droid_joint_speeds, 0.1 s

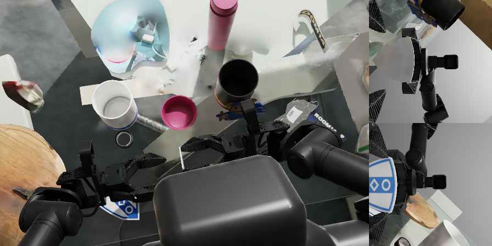R joints -9 -38 59 -82 -58 1 53, 229 33 163, 0 100 -6, 70 -4 -72, 85. L joints 2 39 -42 -76 52 -2 -69, 211 45 150, 2 -100 2, -71 0 71, 89. Camera 94 40 1275, 20 -4 -98, -18 -98 0

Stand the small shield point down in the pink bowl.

[-0.03, -0.10, -0.10, -0.27, -0.07, 0.17, -0.45, 0.21, 0.02, 0.08, 0.04, 0.05, 0.04, -0.04, -0.11, 0.05]
